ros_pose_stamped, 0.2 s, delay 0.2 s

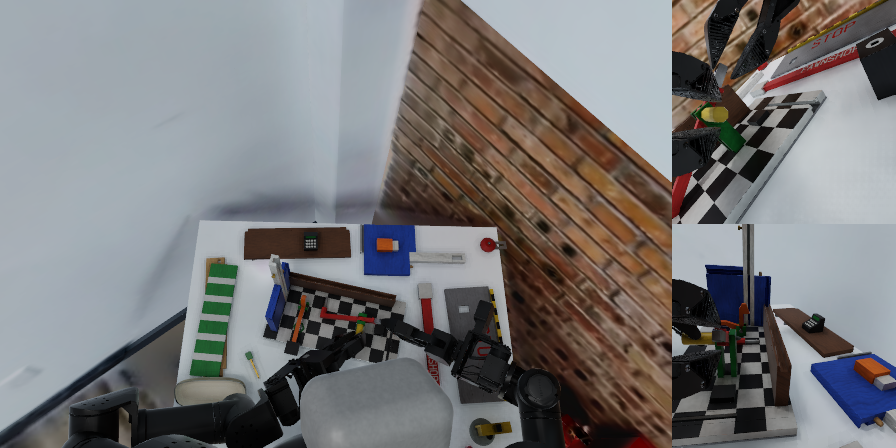R 340 -90 99, 44 80 -40, -9 -41 -91, 22. L 319 -21 75, 61 -63 -49, 15 69 -70, 25. Camera 75 47 1248, 41 -1 -91, 1 -100 2
right_pose: {position: {x: 0.3396, y: -0.0896, z: 0.0991}, orientation: {x: -0.822, y: 0.159, z: -0.167, w: 0.521}}
right_gripper: {position: 0.0225}
left_pose: {position: {x: 0.3189, y: -0.0212, z: 0.0747}, orientation: {x: -0.059, y: 0.861, z: -0.387, w: 0.326}}
left_gripper: {position: 0.0246}

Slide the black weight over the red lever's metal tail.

right_pose: {position: {x: 0.3377, y: -0.0937, z: 0.1018}, orientation: {x: -0.821, y: 0.159, z: -0.168, w: 0.521}}
right_gripper: {position: 0.0240}
left_pose: {position: {x: 0.3154, y: -0.0178, z: 0.0772}, orientation: {x: -0.059, y: 0.861, z: -0.387, w: 0.326}}
left_gripper: {position: 0.0262}
